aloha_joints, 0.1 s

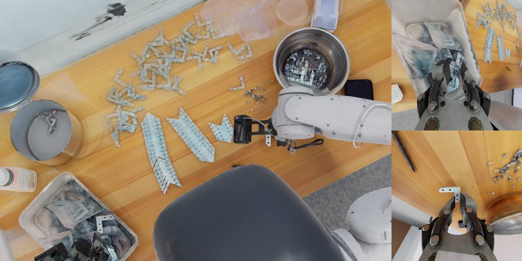R joints -53 -24 25 -118 -41 -7 74, 259 -267 40, 0 0 -100, 88 -47 0, 10. L joints 142 -89 -106 -132 54 -15 -33, 218 267 102, 71 -23 -66, 5 -93 37, 19. Camera 172 14 1285, 14 -7 -99, -44 -90 0
[2.477, -1.547, -1.853, -2.308, 0.946, -0.263, -0.573, 0.16, -0.925, -0.427, 0.429, -2.051, -0.710, -0.126, 1.286, 0.08]

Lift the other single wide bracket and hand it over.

[2.477, -1.547, -1.853, -2.308, 0.946, -0.263, -0.573, 0.16, -0.903, -0.424, 0.408, -2.051, -0.707, -0.123, 1.281, 0.00]
